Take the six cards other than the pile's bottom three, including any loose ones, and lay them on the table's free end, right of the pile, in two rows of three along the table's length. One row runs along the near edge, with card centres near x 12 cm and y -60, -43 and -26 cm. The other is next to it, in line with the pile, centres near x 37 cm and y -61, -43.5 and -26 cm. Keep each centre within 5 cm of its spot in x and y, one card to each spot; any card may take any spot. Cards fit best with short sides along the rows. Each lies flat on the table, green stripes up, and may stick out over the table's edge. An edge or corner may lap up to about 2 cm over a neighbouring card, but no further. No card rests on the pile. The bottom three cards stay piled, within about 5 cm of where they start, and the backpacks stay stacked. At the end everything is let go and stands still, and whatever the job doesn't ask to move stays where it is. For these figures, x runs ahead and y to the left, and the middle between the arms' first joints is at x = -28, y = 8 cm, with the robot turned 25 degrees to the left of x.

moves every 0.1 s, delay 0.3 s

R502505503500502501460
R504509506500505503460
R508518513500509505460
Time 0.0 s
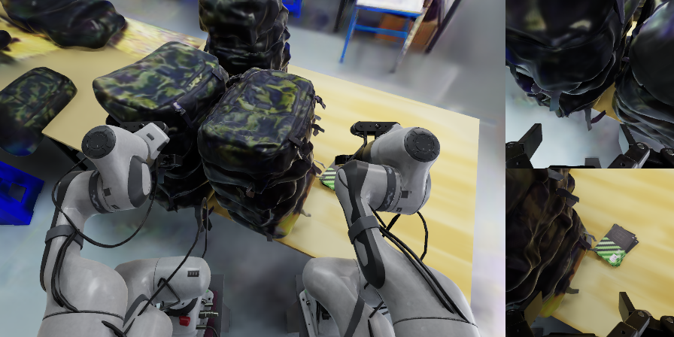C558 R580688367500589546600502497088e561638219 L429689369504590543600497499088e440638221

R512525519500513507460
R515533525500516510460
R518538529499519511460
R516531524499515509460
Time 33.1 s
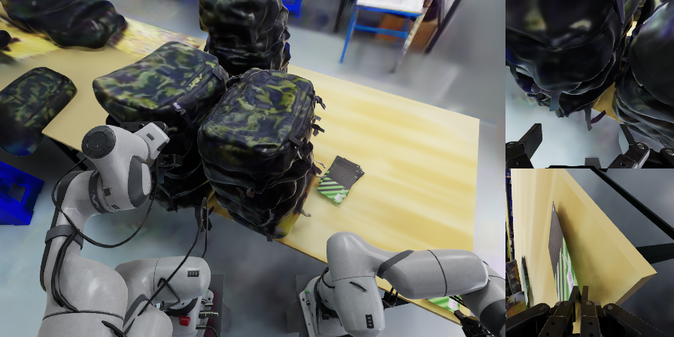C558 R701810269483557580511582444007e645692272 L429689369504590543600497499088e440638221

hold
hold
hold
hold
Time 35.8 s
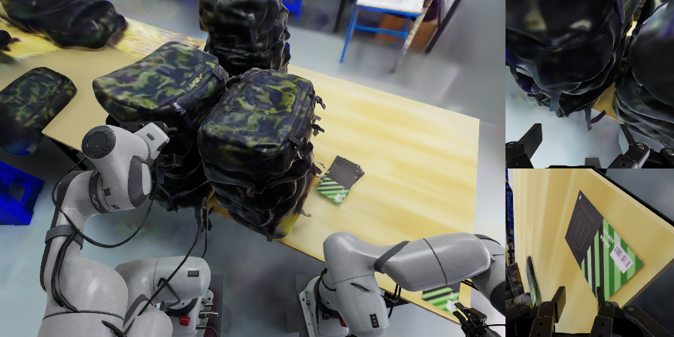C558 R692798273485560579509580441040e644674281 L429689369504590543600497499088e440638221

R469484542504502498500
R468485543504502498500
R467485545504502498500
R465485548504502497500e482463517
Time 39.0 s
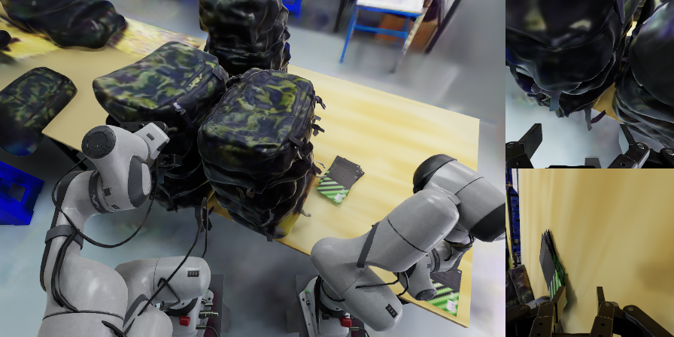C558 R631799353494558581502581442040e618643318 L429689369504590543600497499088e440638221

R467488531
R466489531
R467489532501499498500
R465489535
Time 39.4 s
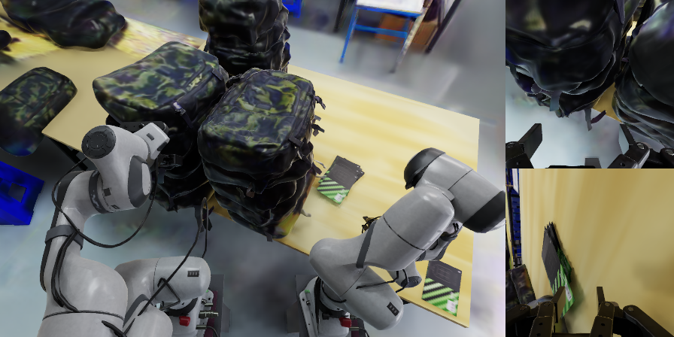C558 R625799362495558581501581442040e614643321 L429689369504590543600497499088e440638221

R469489528501499497500
R468492529501499497500
R469494530
R473495525500500497500
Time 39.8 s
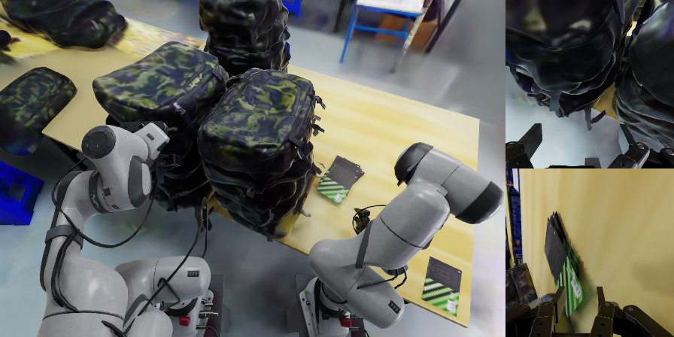C558 R617799372496558581500582442040e610642325 L429689369504590543600497499088e440638221

R477502524
R482508521
R488509516500498498500
R491514512500498498500
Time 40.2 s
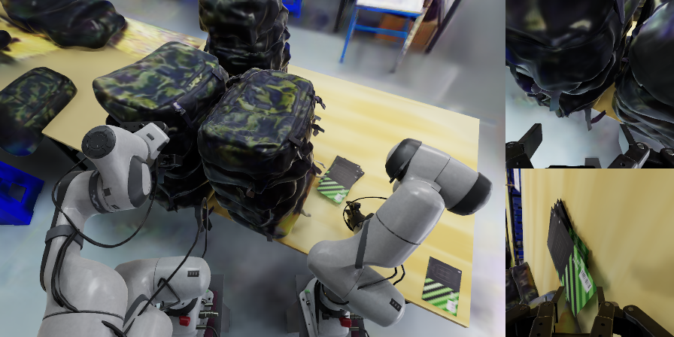C558 R610799380497558582499582442040e606643329 L429689369504590543600497499088e440638221

R493516509500498498500
R494517507500498497500
R493515507500498497500
R492510506501498497500
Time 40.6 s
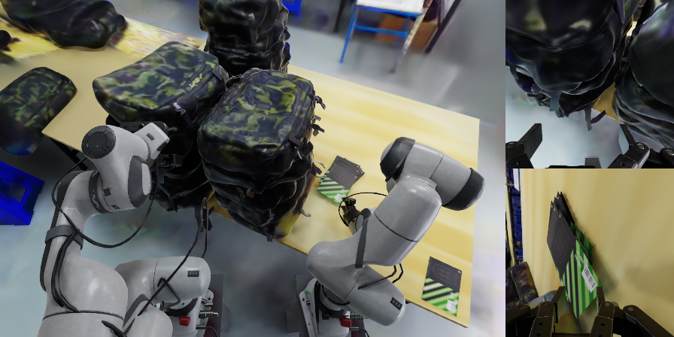C558 R607801385497558582499582442040e605645332 L429689369504590543600497499088e440638221

R492508505501497497500
R493507505501497497500
R493505504501498497500
R493506504501498498500
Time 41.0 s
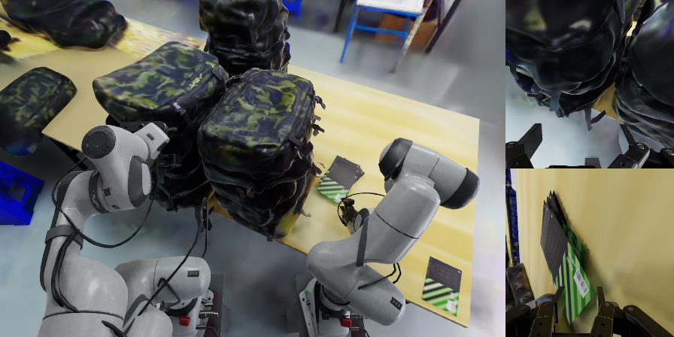C558 R607806386498558581499581442040e606648335 L429689369504590543600497499088e440638221

R492507504501498498500
R493505504501498497500
R493502503502498497500
R493500503502498497500
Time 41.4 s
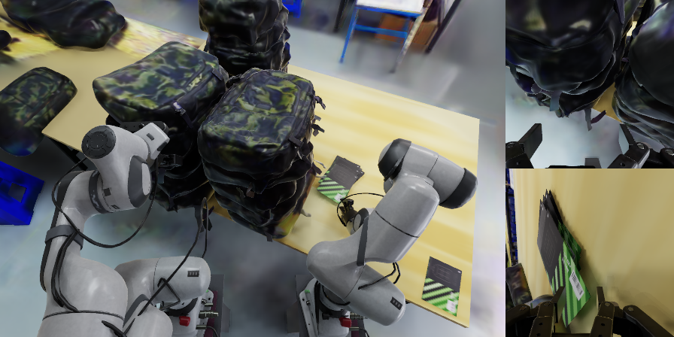C558 R607808387497559581499581441040e607650336 L429689369504590543600497499088e440638221

R493498503502498497500
R493497503502498497500
R493497503502498497500
R493497502502498498500
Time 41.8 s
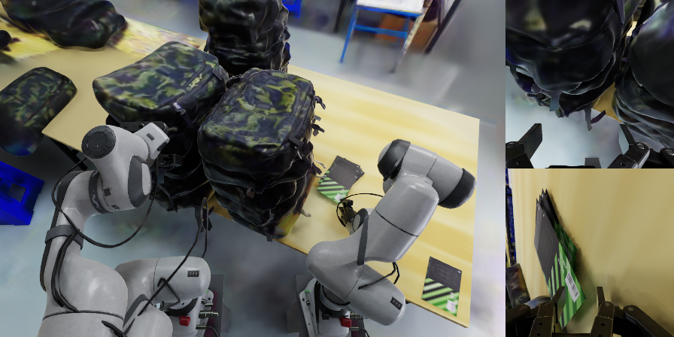C558 R607809387497559581499581441040e607652337 L429689369504590543600497499088e440638221

R494497501
R496498499
R499498498
R501498497
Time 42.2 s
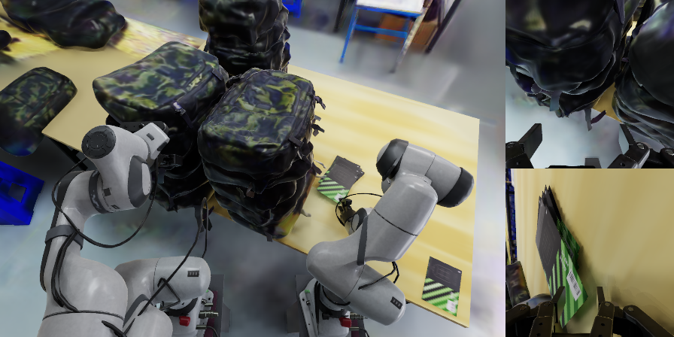C558 R606809388497558581501581442040e606652337 L429689369504590543600497499088e440638221

R502498498
R502498499
R503498499
R503498499
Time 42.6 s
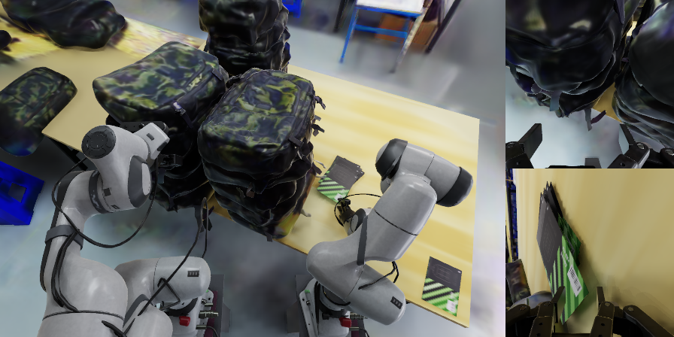C558 R605809388497557582502582443040e606652337 L429689369504590543600497499088e440638221

R502498499
R501498500
hold
hold
hold
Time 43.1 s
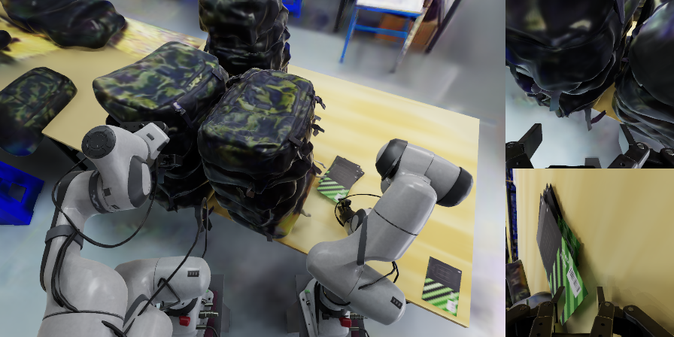C558 R605809388497558582502582443040e606652337 L429689369504590543600497499088e440638221

hold
hold
hold
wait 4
R500502502
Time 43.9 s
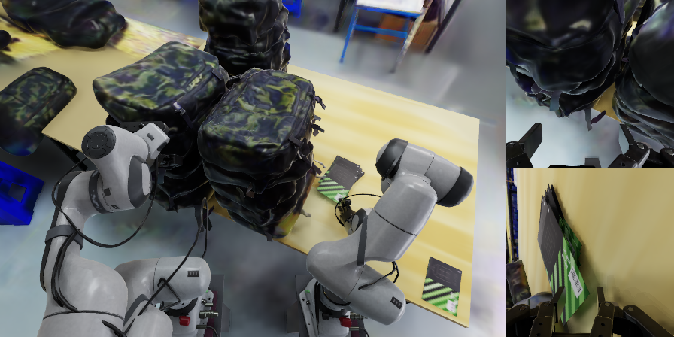C558 R606809388497557582502582443040e606652337 L429689369504590543600497499088e440638221

R500503504
R500503506
R500503508
R500503511
R500503512
R499504511
R499505509
R499505506
R499506505
R498506505
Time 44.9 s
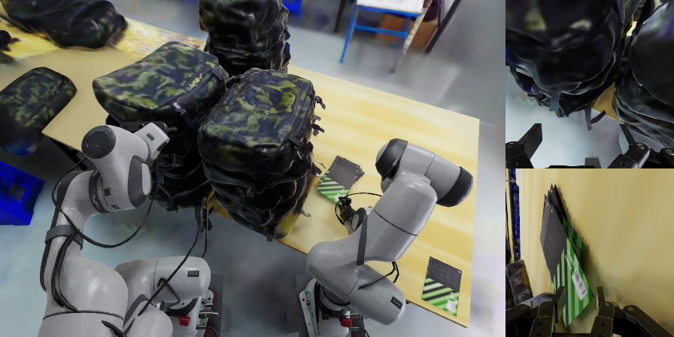C558 R606808390497556582502583444040e606652337 L429689369504590543600497499088e440638221

R498506505
R499506504
R499506502
R500506501
R500505500
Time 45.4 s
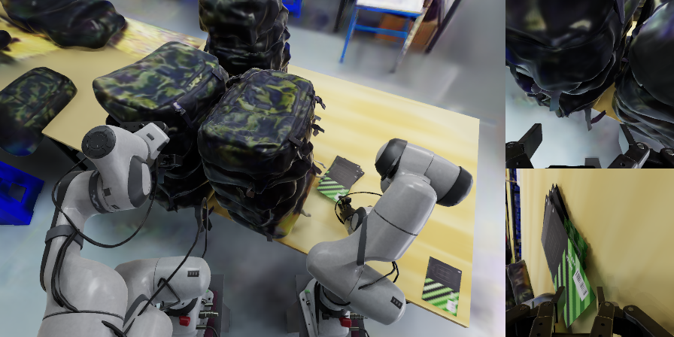C558 R606808391497556583502583444040e606652337 L429689369504590543600497499088e440638221

R500504499
R500503499
hold
hold
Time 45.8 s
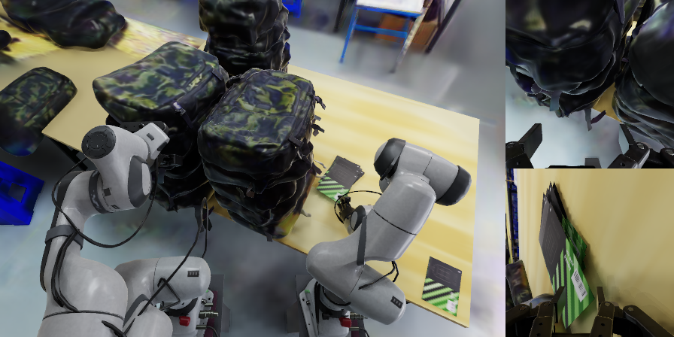C558 R605809391497557582502582443040e605652338 L429689369504590543600497499088e440638221

hold
hold
R500498498500500500460
R500497497500500500460
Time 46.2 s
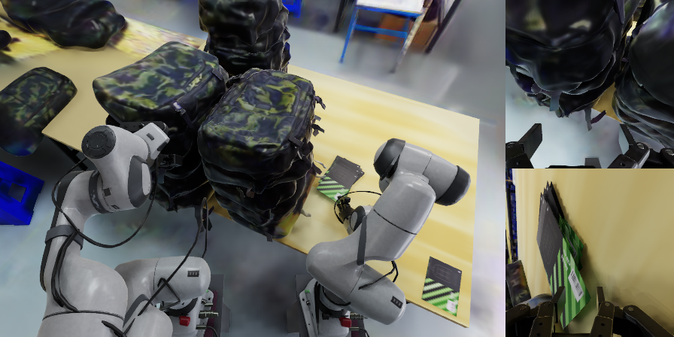C558 R605810391497558582502582442040e605653338 L429689369504590543600497499088e440638221

R504495495500498500463
R508494493500497500472
R516490492500492500481
R524485492501489500490
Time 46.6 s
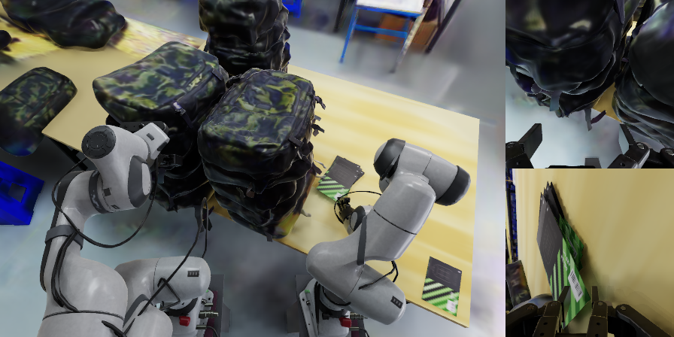C558 R605810391497558582502582442024e606653338 L429689369504590543600497499088e440638221

R530476494500486500493
R531469497500486500493
R525457502500488500493
R517449506500490500493
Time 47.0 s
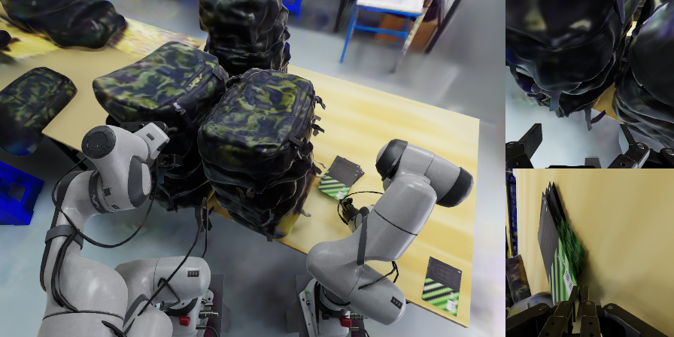C558 R609809390491557581506582443007e607652337 L429689369504590543600497499088e440638221

R505438511500493500494
R497431514500496501495
R491424509499497501495
R487420504499497501500
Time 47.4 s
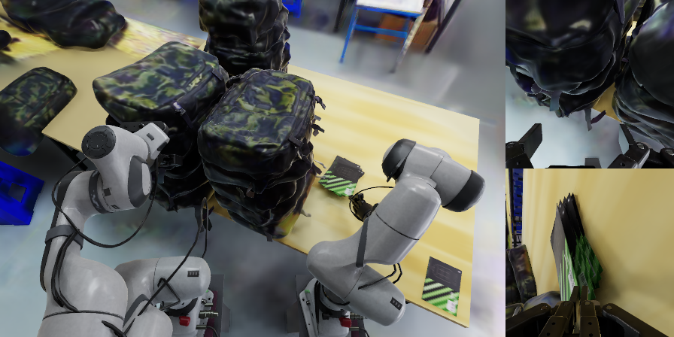C558 R618797394483557580513582444005e605644331 L429689369504590543600497499088e440638221

R486439497
R487460492
R488480488
R488492488
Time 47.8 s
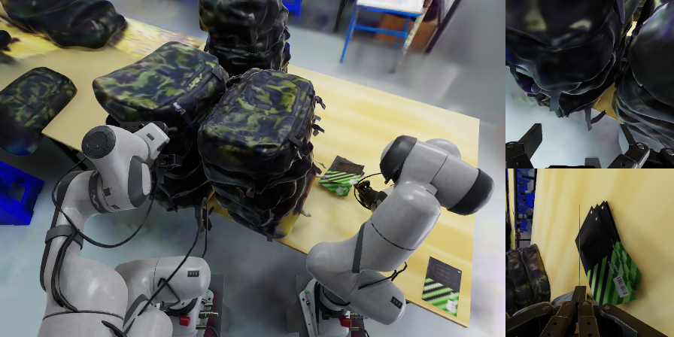C558 R619781399482557580513582444002e598633325 L429689369504590543600497499088e440638221

R489497490499498502499
R491496492
R494494495
R497493497
